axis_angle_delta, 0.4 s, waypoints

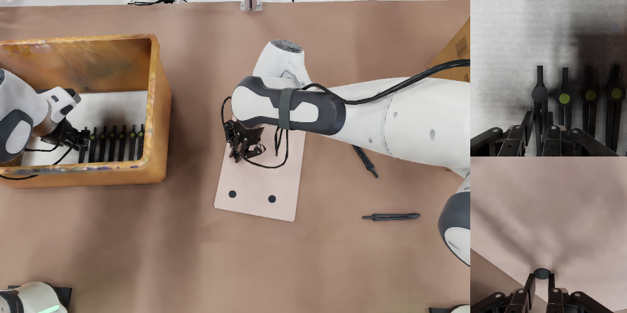R 426 33 17, -39 32 -86, -63 -77 0, 20. L 443 490 21, 0 0 -100, 6 -100 0, 21. Camera 134 -24 853, 33 7 -94, 4 -100 -6

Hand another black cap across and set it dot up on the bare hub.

right position: 0.0 -0.2 6.5; rotation: 0.99 -0.14 0.05 1.1; gripper: 0.0
left position: -0.1 0.0 6.2; rotation: -0.53 0.83 -0.19 0.4; gripper: 2.1
